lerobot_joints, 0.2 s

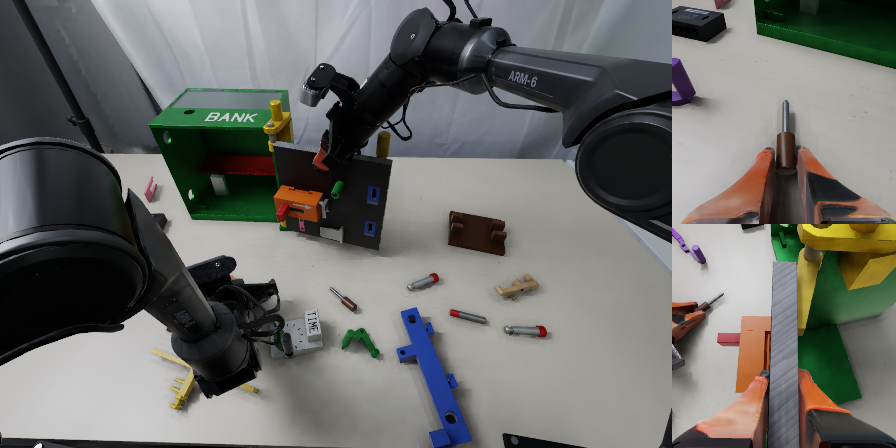R joints 24 120 -107 31 62 -57, 421 10 205, 19 57 -80, 95 -30 1, 16. L joints -50 125 -32 -81 -58 2, 307 189 14, 81 35 -47, 40 -92 0, 13. Camera -14 -12 481, 72 0 -70, 0 -100 0
{"right_j1.pos": 24.2, "right_j2.pos": 119.7, "right_j3.pos": -107.4, "right_j4.pos": 31.0, "right_j5.pos": 61.6, "right_j6.pos": -57.2, "right_grip.pos": 16, "left_j1.pos": -50.0, "left_j2.pos": 124.5, "left_j3.pos": -32.4, "left_j4.pos": -81.1, "left_j5.pos": -58.3, "left_j6.pos": 1.7, "left_grip.pos": 13}

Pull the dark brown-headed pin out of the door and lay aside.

{"right_j1.pos": 24.1, "right_j2.pos": 121.0, "right_j3.pos": -107.3, "right_j4.pos": 30.9, "right_j5.pos": 63.6, "right_j6.pos": -58.0, "right_grip.pos": 0, "left_j1.pos": -50.0, "left_j2.pos": 124.5, "left_j3.pos": -32.4, "left_j4.pos": -81.1, "left_j5.pos": -58.3, "left_j6.pos": 1.7, "left_grip.pos": 0}
